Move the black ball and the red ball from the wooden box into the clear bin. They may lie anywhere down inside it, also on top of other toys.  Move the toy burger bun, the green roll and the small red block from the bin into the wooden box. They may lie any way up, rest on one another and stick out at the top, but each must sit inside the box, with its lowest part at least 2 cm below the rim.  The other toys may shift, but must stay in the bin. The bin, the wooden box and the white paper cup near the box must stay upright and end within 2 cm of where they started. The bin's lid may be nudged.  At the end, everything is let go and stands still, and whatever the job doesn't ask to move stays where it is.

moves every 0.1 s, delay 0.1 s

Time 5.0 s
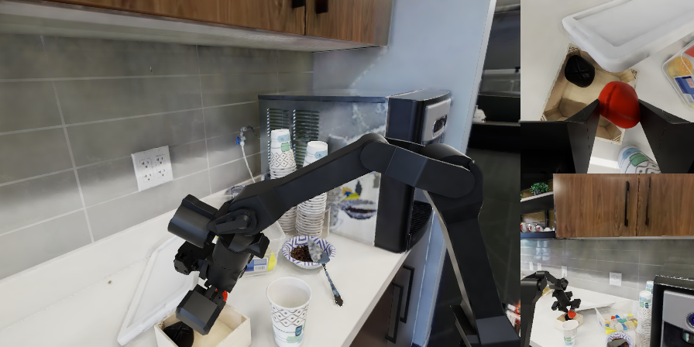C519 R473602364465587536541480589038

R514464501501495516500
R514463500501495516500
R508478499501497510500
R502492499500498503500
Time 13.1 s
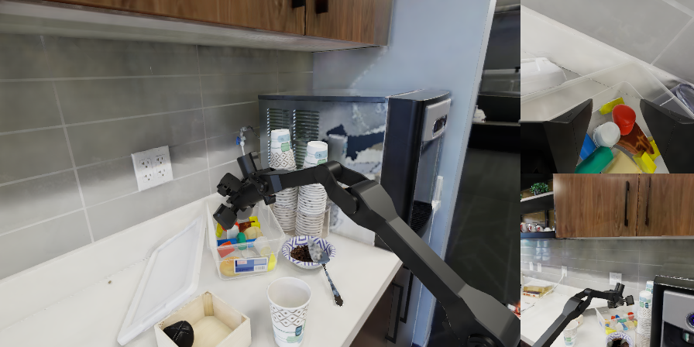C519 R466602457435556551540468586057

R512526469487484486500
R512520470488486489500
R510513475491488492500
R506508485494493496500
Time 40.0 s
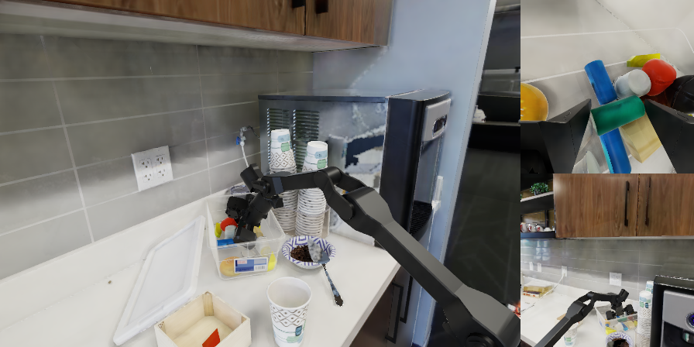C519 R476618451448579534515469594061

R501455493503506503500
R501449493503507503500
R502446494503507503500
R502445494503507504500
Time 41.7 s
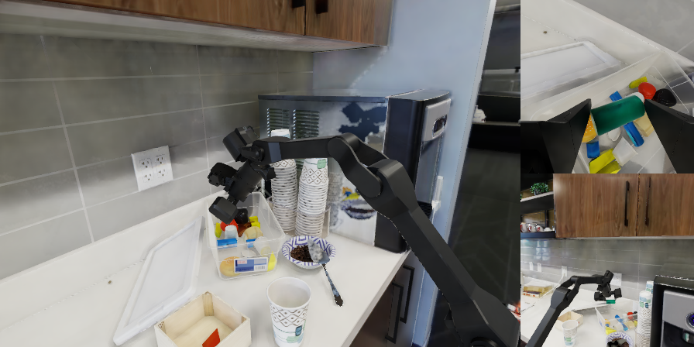C519 R469589429447575539536478591061

R485506425485508507500
R492509423485508506500
R499511424485508504500
R504511428486508504500
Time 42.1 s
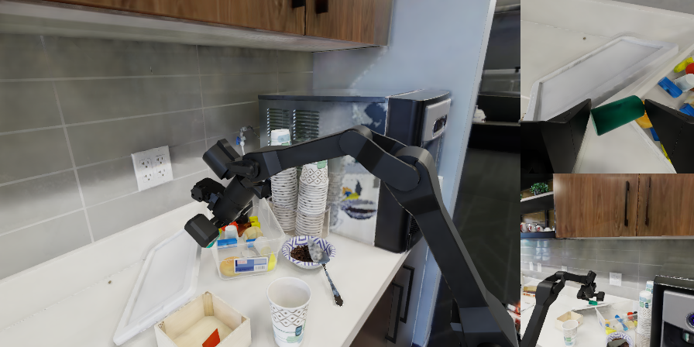C519 R464592394445579528548502588061

R509510435487508503500
R512511444488507503500
R512509455490506502500
R510508467493504501500
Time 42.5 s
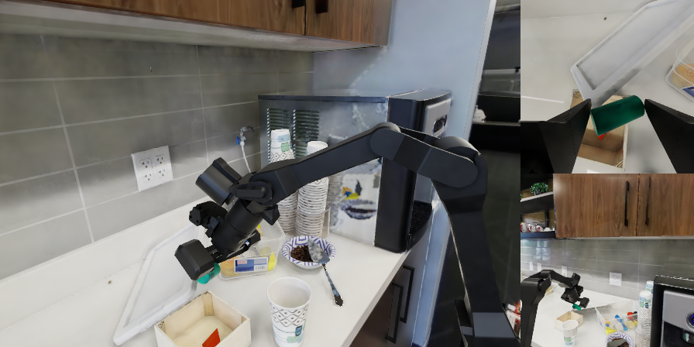C519 R467595373445581522556516581061

R507504480496502501500
R503502492
hold
hold
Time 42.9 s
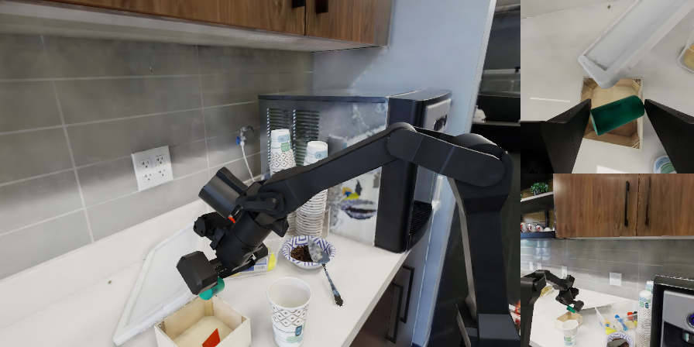C519 R470597366445581520558520579061

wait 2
R497505500500503498500
R494510500500505497500
R493511499500506497500
R494511499500506496500
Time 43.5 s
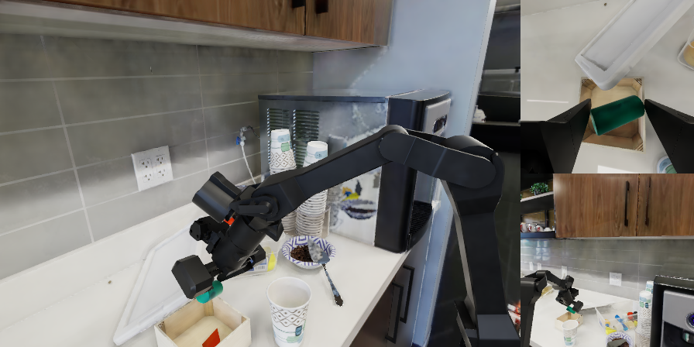C519 R468599366448582522562519576061

R493512499500506496500
R494512499500506496500
R493512500500506497500
R493511500500506497500
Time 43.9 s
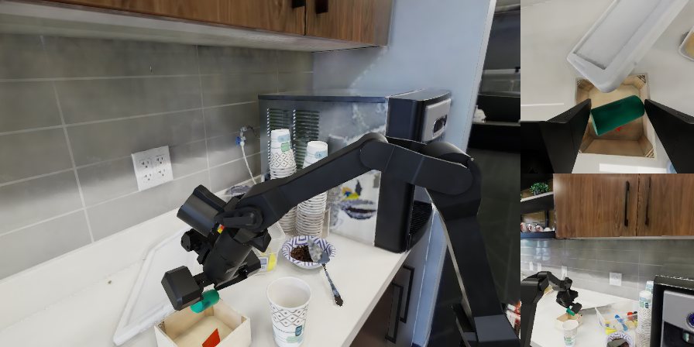C519 R466604365454585526569515571061

R494512499500505497500
R495512499500505497500
R495513500500505498500
R495513500500505498500
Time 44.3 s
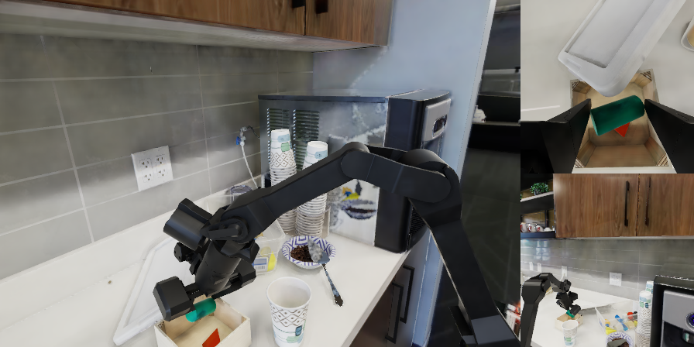C519 R464609365460587529574512566061

R496513500500503498500
R497513500500503498500
R497514500
R498513500
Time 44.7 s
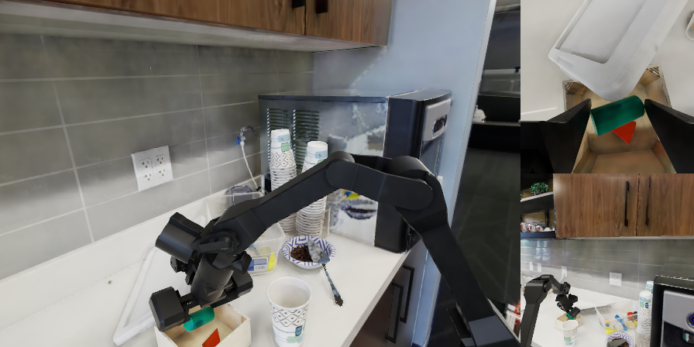C519 R463614365464588531578510562061

R499511500
R499510500
R500509501
R500509501
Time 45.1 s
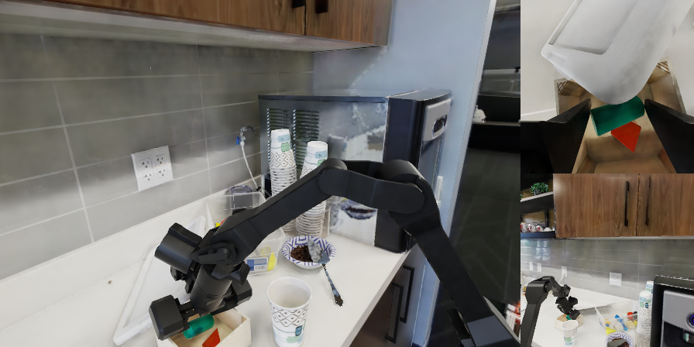C519 R462619365464588532578510562061

R500505500500501499514
R501502500500501499512
R500500501500500500507
hold
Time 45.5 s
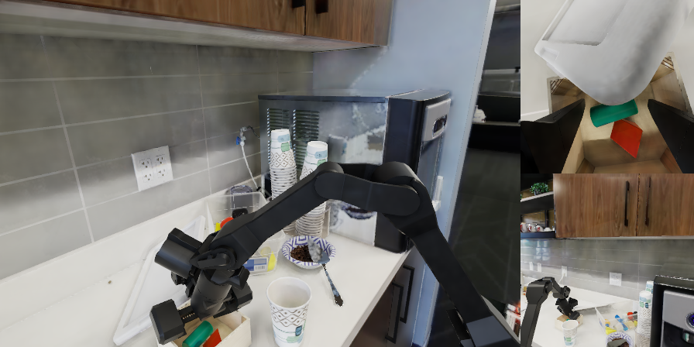C519 R462620365465588532579509561073

hold
hold
hold
R500495500
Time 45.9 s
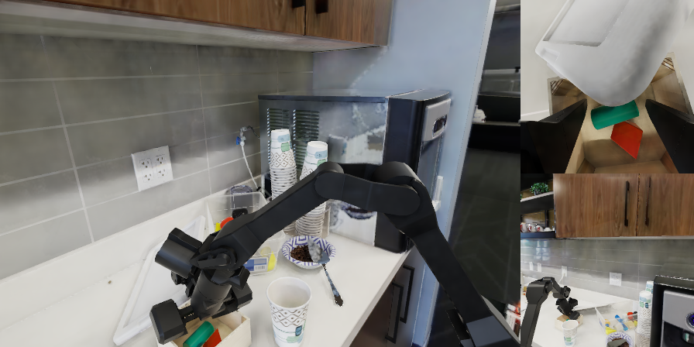C519 R462620365465588532578509561071

R500491499
R501483499500500500494
R502478498499499500494
R508471498497498499488
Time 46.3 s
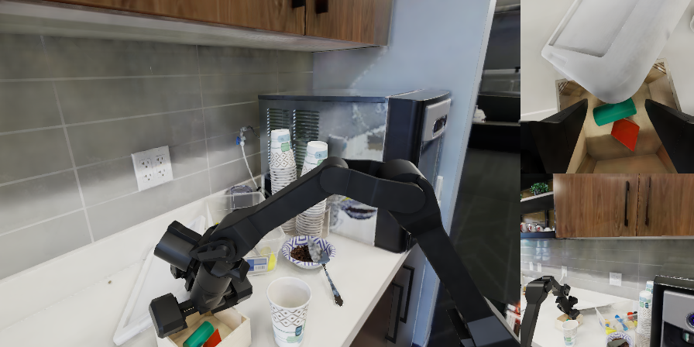C519 R463616365465588532578509561065

R513467497494496499488
R518459499490493498494
R521453501488492498488
R513470501493495499488
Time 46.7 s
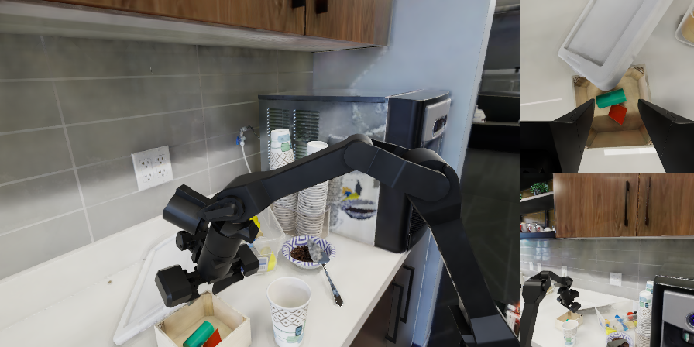C519 R468601364465592520575514565048

R504490500498498500488
R499502499500500500488
R499501499500500500488
R500501500500500500490
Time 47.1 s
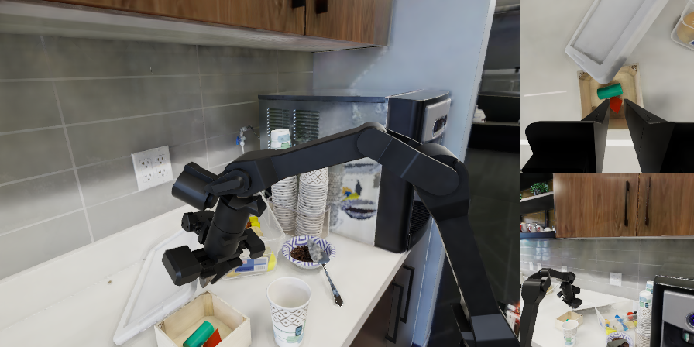C519 R470596365465592515573517567019

R500500500500500500488
R500501500500500499490
R500500500500500500506
hold
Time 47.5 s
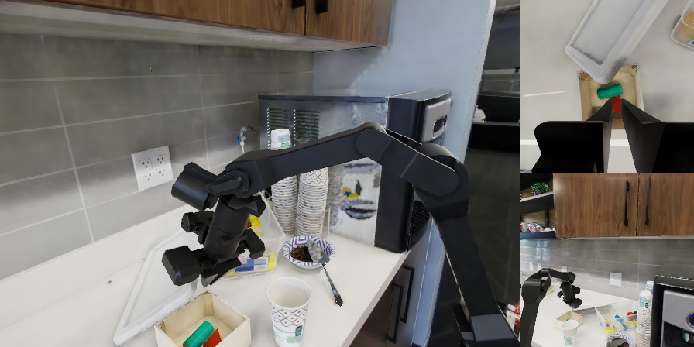C519 R470596365465593515573517567000

R500500500500500500506
R500499500500500500505
R500500500500500500505
hold
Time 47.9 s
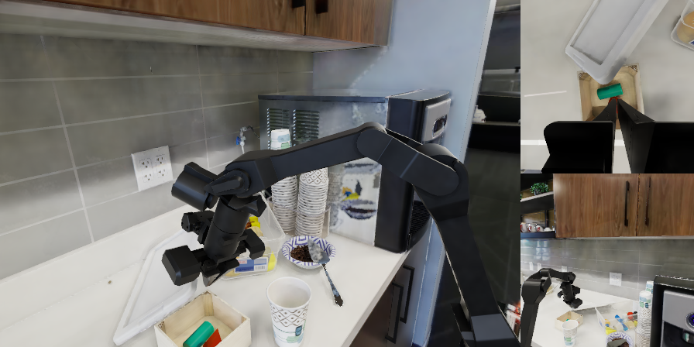C519 R470596365465592515573517567002

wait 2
R498499510498503501500
R493499539495509504500
R492499574493516507500
R499501599491521510500
R510502607491522511500
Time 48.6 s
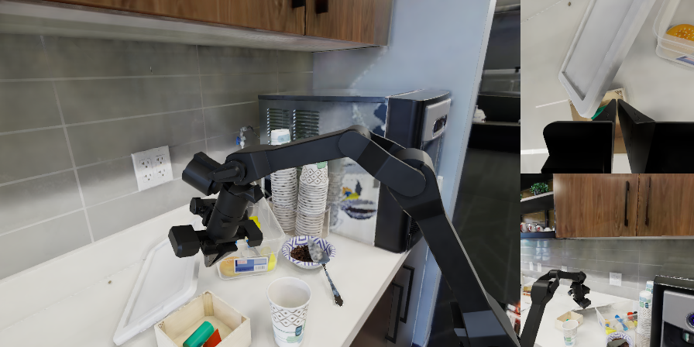C519 R468596385461591515581526553002

R517502595493519511500
R515502562496513507500
R507501525498505503500
R500501503
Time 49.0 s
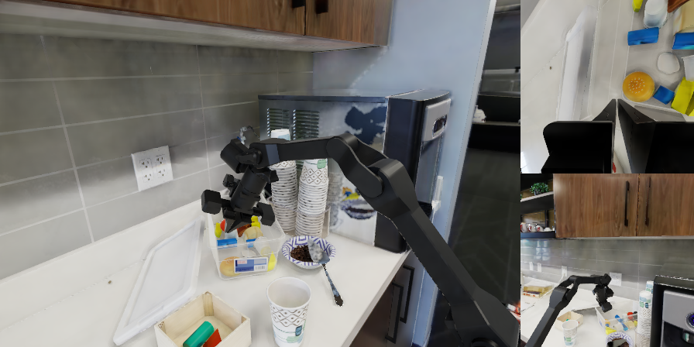C519 R474597417454587517587539530002

R498500499
hold
hold
hold
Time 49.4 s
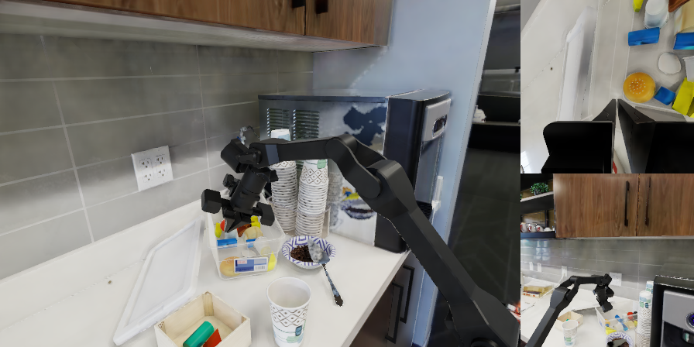C519 R473597417454587517587540530002

hold
R500506501499499499500
R500511502498498499500
R499513504498497499500
R499514504498497499500
R499513504498497499500
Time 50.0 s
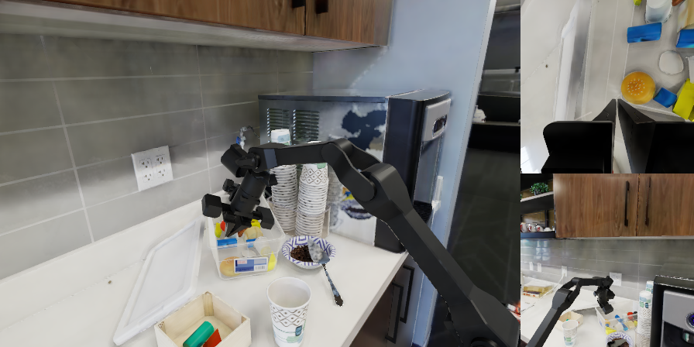C519 R473602418455588513586540531002

R500513504498497499500
R499513504498497499500
R499513504498497499500
R499513504498497499500
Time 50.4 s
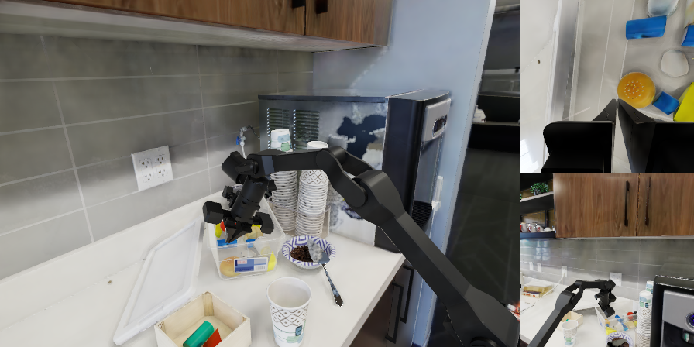C519 R473607419456589509586539534002

R499513504498497499500
R499513504498497499500
R500513504498498500500
R499513503498498500500
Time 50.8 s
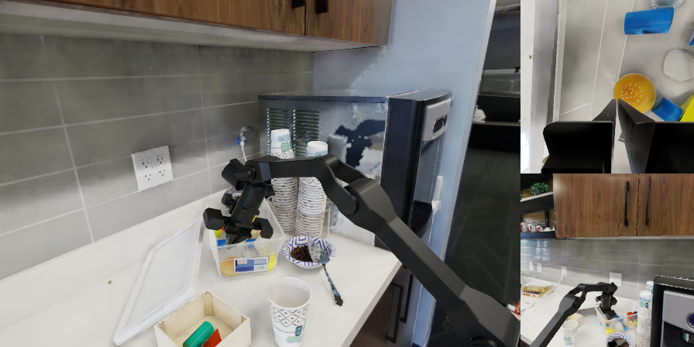C519 R473613420456590503584539536002

R500514502
R499513502499499499500
R499514501
R499511501
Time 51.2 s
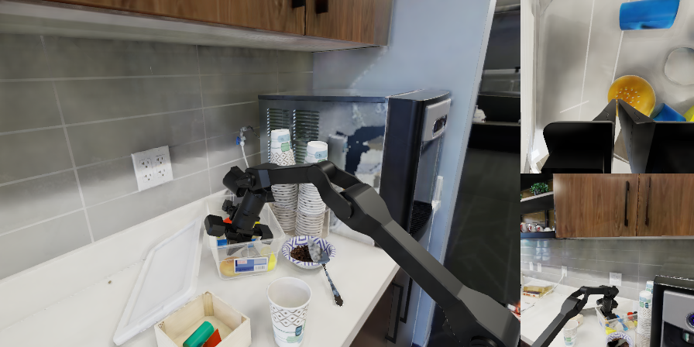C519 R473618421457590501584539536002

R500509500
R500507501
R500510500
R499506503502498501500
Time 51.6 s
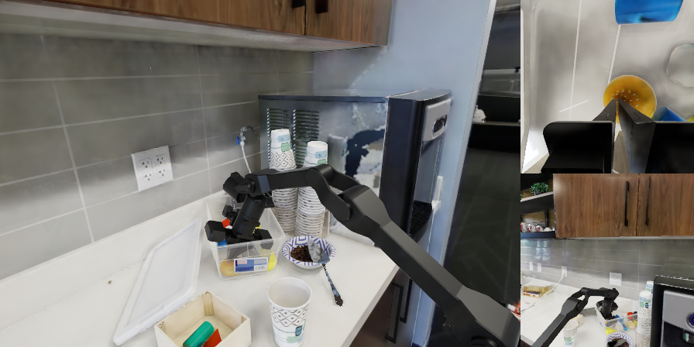C519 R473622421457590501584539537002

R499502507504497501500
R498501508505496501500
R498501510506495501500
R498501512508494500500
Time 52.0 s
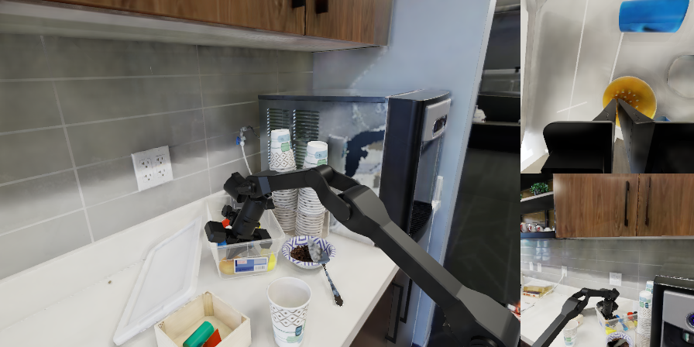C519 R472622424455589504581539543002

R498501512509493500500
R498501512510492500500
R498501512510491500500
R498502513511490500500
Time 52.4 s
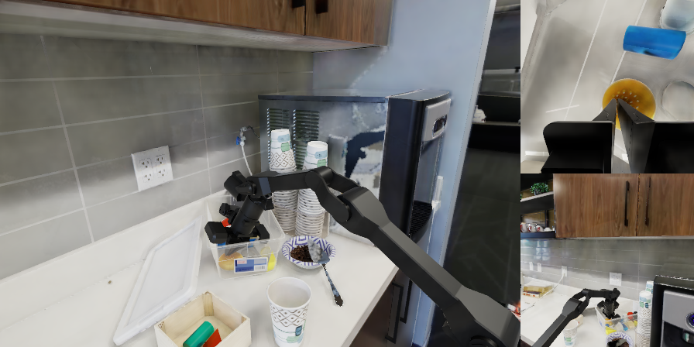C519 R471622428453588510576534556002

R498502513511490500500
R499502513512490500500
R499502512512489500500
R499502511512489500500
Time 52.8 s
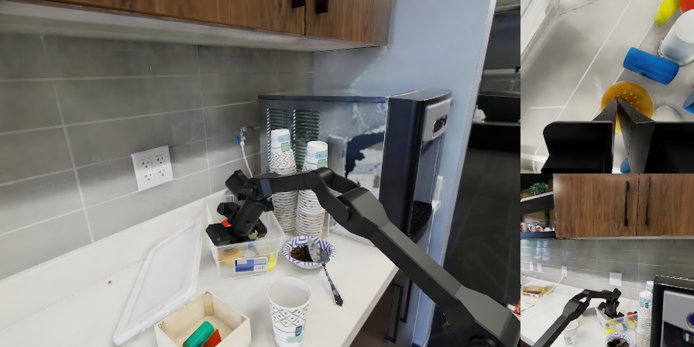C519 R469622434450584518564523573002

R499503511511489500500
R500503507507493500500
R501499502502497500513
R502496499500500499513
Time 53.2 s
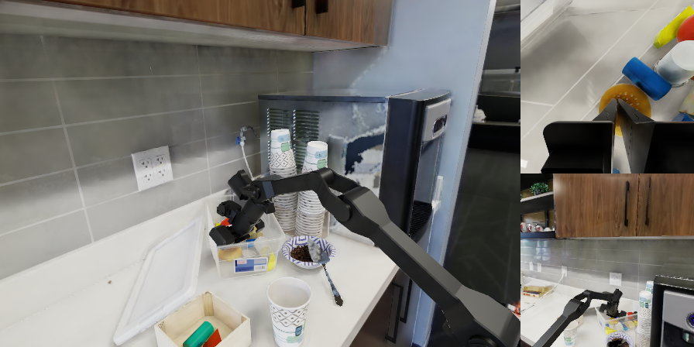C519 R469622437447582521556515582006

R503492500500500499540
R503490500500500499540
R503488500500500500540
R502486500501499500530
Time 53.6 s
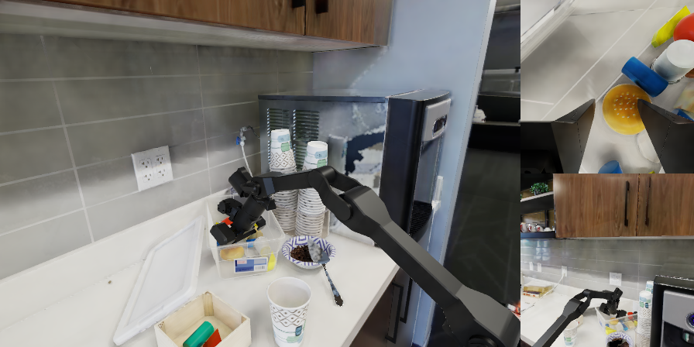C519 R470620437448583521556515581059

R503487500501499499515
R504488500
R502492500
R500497500
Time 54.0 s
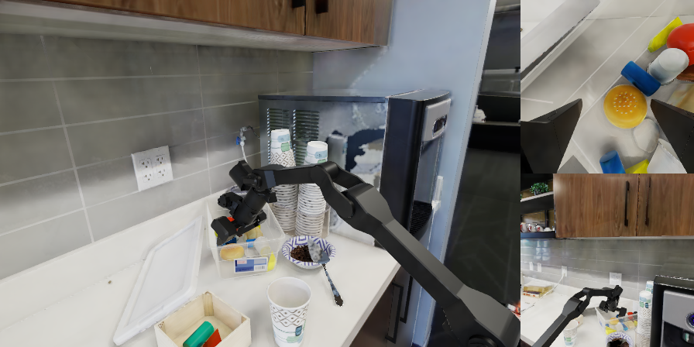C519 R471615437449583520556514582082

hold
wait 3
R501504503502498498500
R502509504504497496500
R503513504505496495500
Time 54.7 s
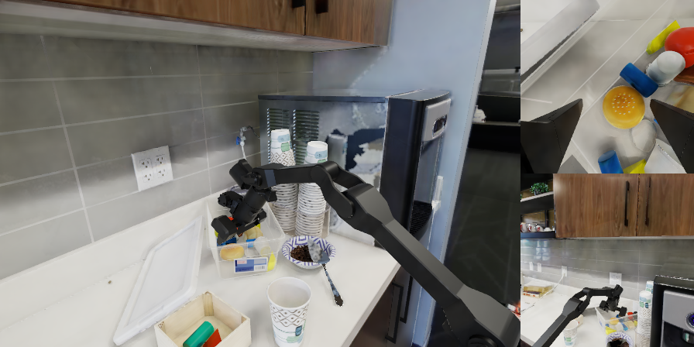C519 R471615437449584521554512583082

R504513505505496495500
R502513505505496495500
R502513505505496495500
R501513503503498497500
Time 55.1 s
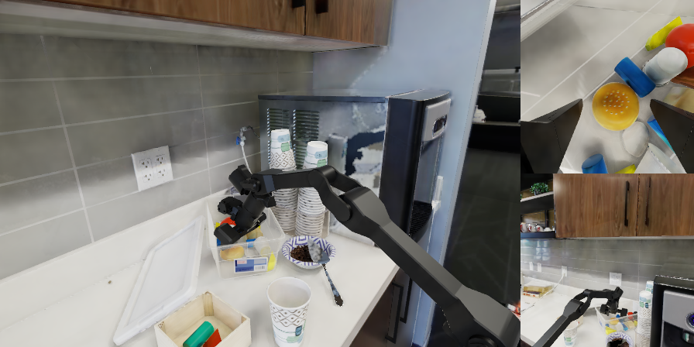C519 R473620439454585524550502587082

R500512502
R498510501
R498508500
R499506501
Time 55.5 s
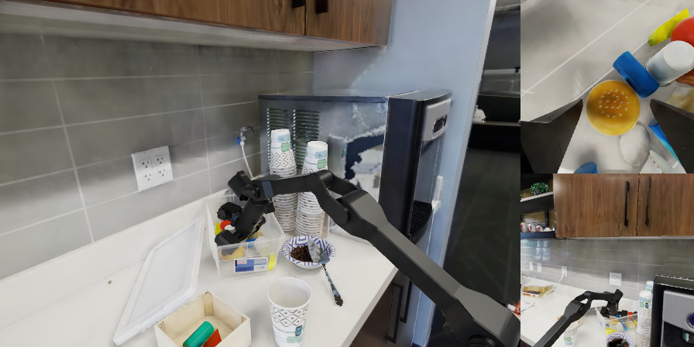C519 R473624440455586525549500587082

R499507500
R500504501500500500494
R500502500500500500494
R500501500500500500488
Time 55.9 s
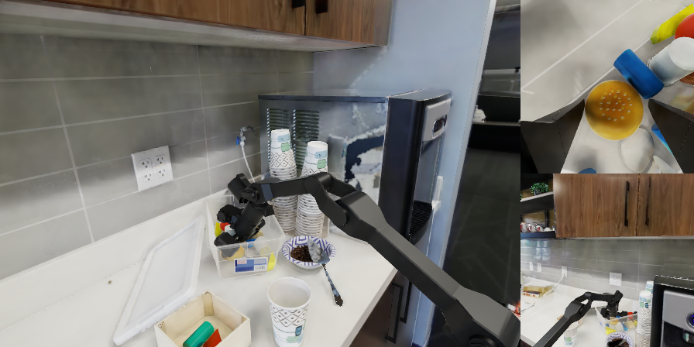C519 R472626440455586525549500587075

R500501500500500500488
R500501500500500500488
R500501500500500500488
R500500500500500500488
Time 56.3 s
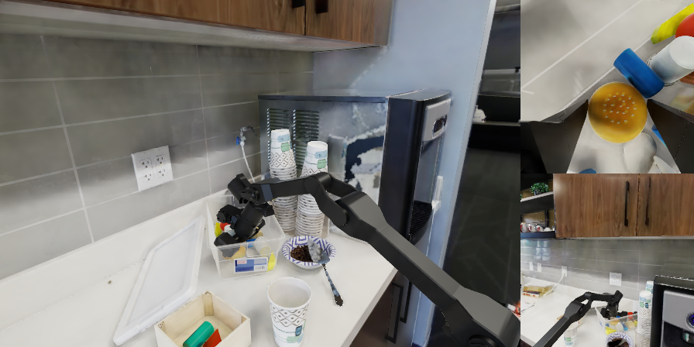C519 R472626440455585526548499587068

R500500500500500500488
R500500500500500500494
R500500500500500500494
R501496500500500500494
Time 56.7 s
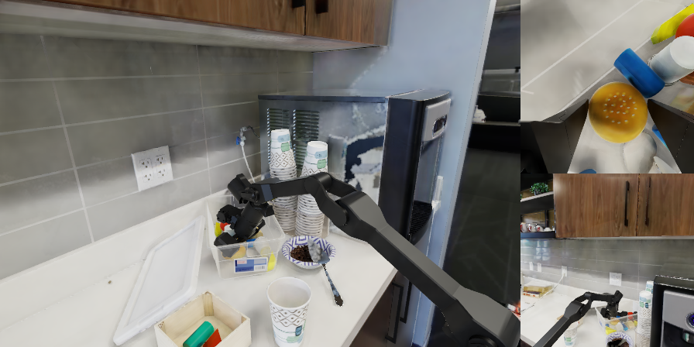C519 R472626440455585526548499587067

R502492499500500499504
R503485499500501499500
R504480501501503499500
R506474497500504500500
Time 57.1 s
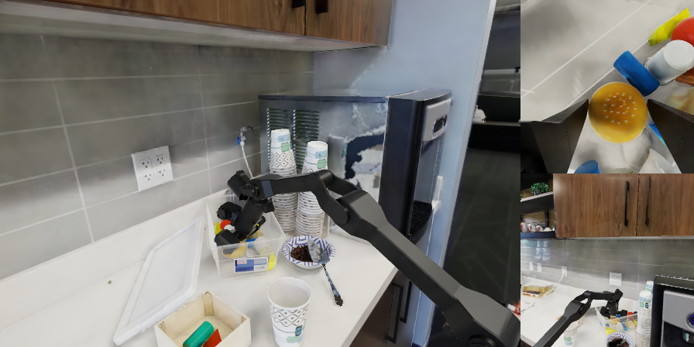C519 R473622440456586526549499587067

R508469493499504501500
R512466486504504502500
R515466481509506503500
R515462480510508503500
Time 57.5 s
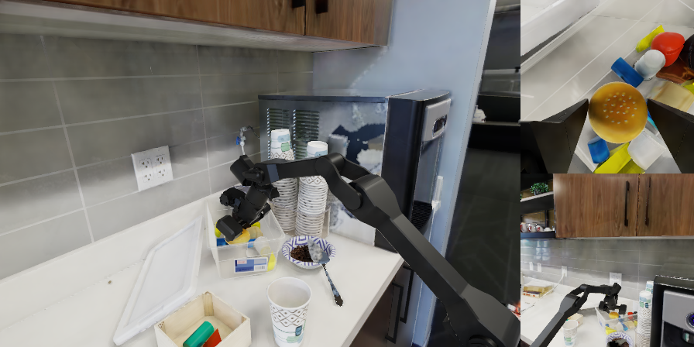C519 R478608435456583534555495583067

R516457482508509502500
R516453483508509502500
R516455482508509502500
R510474489505506502500
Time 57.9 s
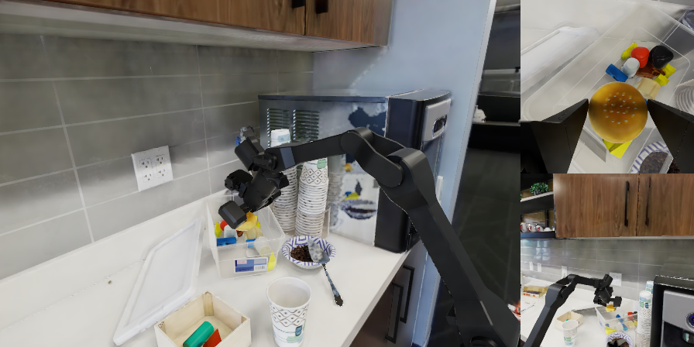C519 R483593429459578547564488576067

R503491496
hold
hold
hold
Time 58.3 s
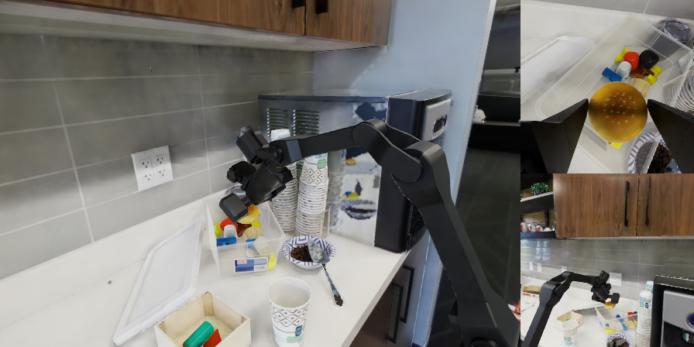C519 R485588427460576551567487573067

hold
R493504486499496498500
R478514449497489496500
R467527403496479492500
R470536372495473489500
R486538368496472488500
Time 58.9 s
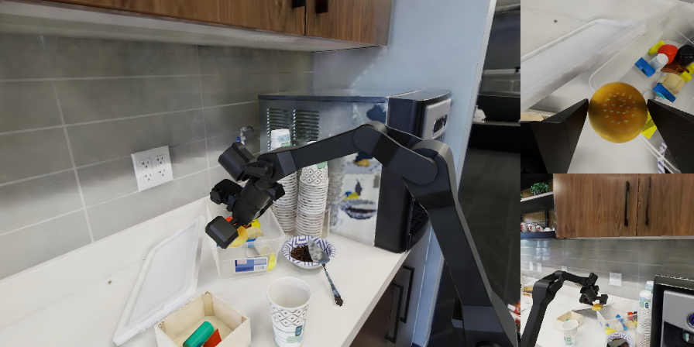C519 R474597394456583536545486588067

R502532388498476490500
R508521429499484493500
R505508472500493497500
R502500495
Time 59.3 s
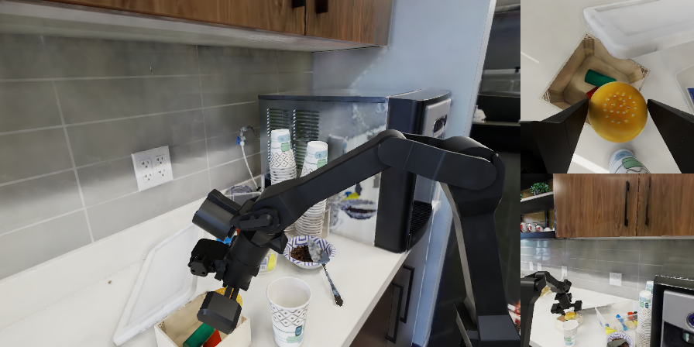C519 R475605362458588523521484597067

R501499501
hold
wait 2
R495503499498500500500
R489505497496499501500
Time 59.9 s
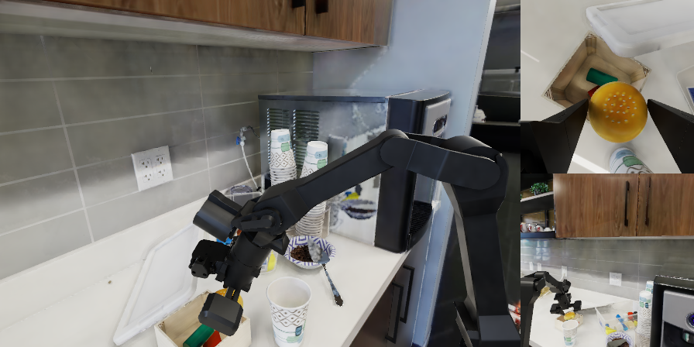C519 R475605362458588523520484597067

R487505497495499501500
R487505496495498500500
R487506496496498500500
R488507496496498500500
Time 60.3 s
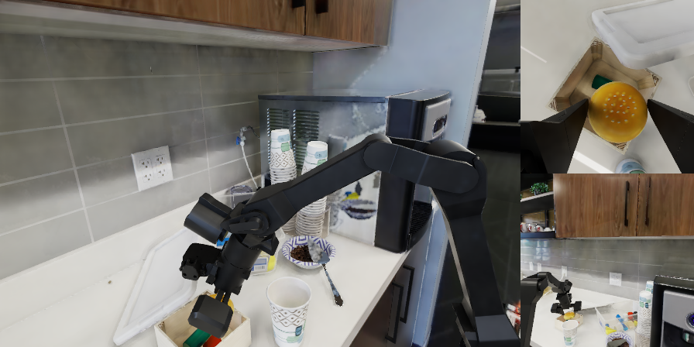C519 R471608361457589517519490598067

R490509497496499501500
R491510497496499501500
R493512498497499500500
R494512499
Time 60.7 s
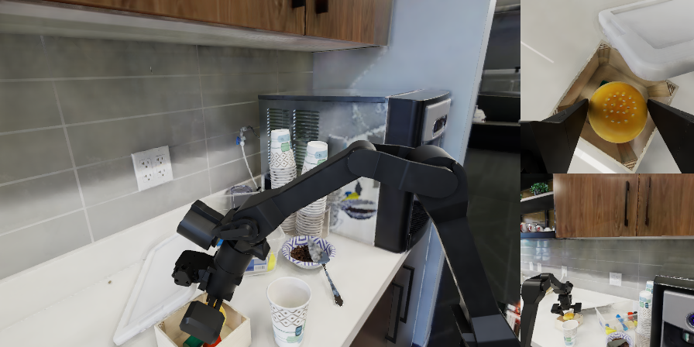C519 R467612360456589512517495598067

R496511500
R497511500
R499510500
R499509500
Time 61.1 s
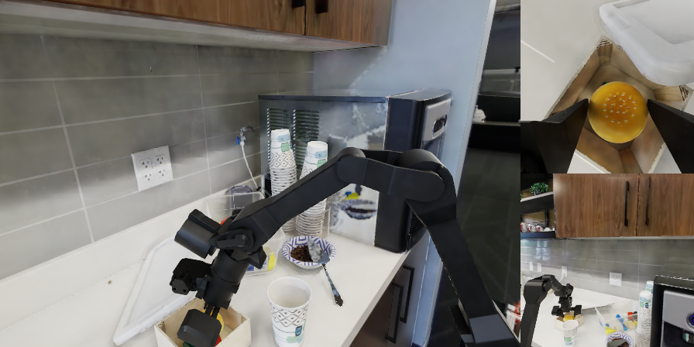C519 R465616360456589511517496599067

R499504500499500500514
R500501500499500500513
R500500499499500500508
hold
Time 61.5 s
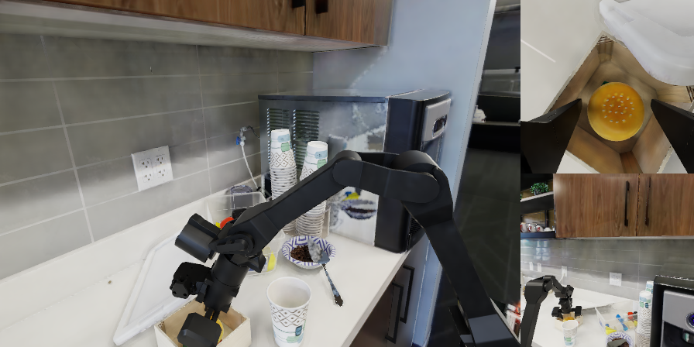C519 R465618360456589510516497599081

hold
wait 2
R500496500
R501492500
R502485499
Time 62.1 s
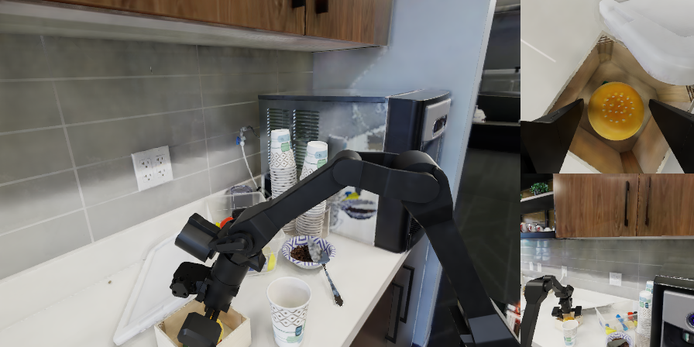C519 R465617360457590510517497599079

R502482499
R502475497
R504471496
R507463494
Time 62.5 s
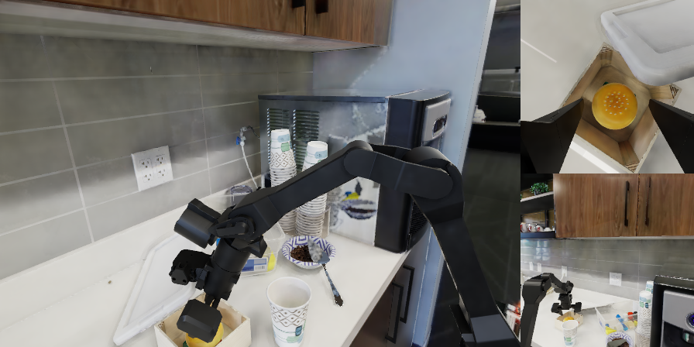C519 R466609359457590510516497599079

R509460493
R511456492
R512454490
R507471494
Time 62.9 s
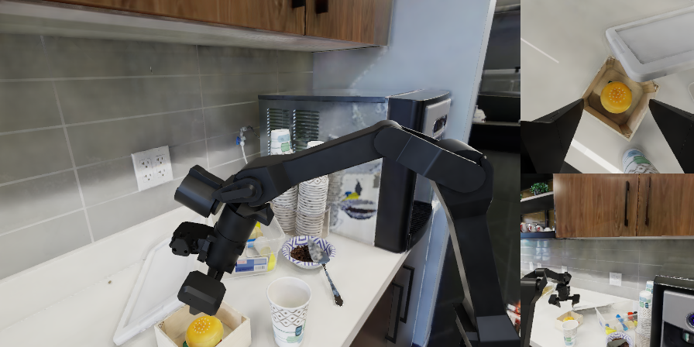C519 R470593356456589510516497599079

R502491498
hold
hold
hold
